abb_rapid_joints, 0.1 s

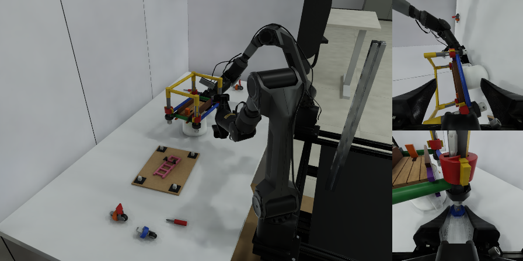R joints -1 120 -56 -83 -54 35, 415 -154 33, 42 78 -45, 88 -48 -1, 28. L joints -52 97 -33 -6 -46 98, 277 -22 124, 65 -72 -25, -13 22 -97, 98. Camera -31 842 643, 34 -77 -55, -91 -41 0
T_ROB_R: MoveAbsJ [-1.4,120.5,-56.4,-83.0,-53.9,34.5], vmax, fine, tool0;
T_ROB_R: g_MoveTo 27.6;
T_ROB_L: MoveAbsJ [-52.3,96.8,-32.9,-6.2,-46.2,98.2], vmax, fine, tool0;
T_ROB_L: g_MoveTo 98.4;

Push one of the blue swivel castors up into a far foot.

T_ROB_R: MoveAbsJ [-1.3,119.5,-56.5,-83.3,-53.6,35.8], vmax, fine, tool0;
T_ROB_R: g_MoveTo 16.7;
T_ROB_L: MoveAbsJ [-52.0,91.3,-39.0,-7.6,-33.5,94.8], vmax, fine, tool0;
T_ROB_L: g_MoveTo 99.8;
